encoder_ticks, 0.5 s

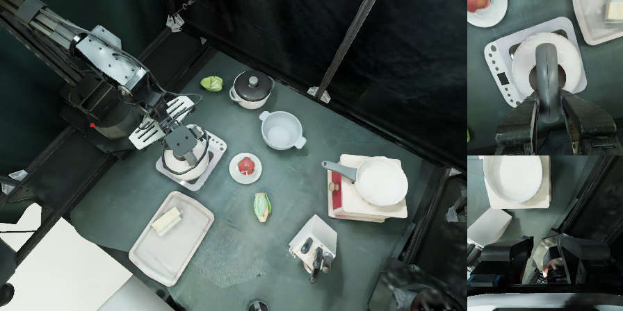R joints -59 -30 24 5 95 7, 157 -348 258, -4 7 -100, 43 -90 -8, 30. L joints 4 -24 42 -1 61 17, 11 221 151, -2 -20 -98, -97 23 -3, 16. Camera -115 -31 730, 29 19 -94, 55 -83 0
1378,1705,2326,2108,3125,2130,30,2088,1772,2526,2032,2739,2240,16

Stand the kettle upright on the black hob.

1378,1705,2326,2108,3125,2130,30,2088,1800,2524,2033,2744,2242,46
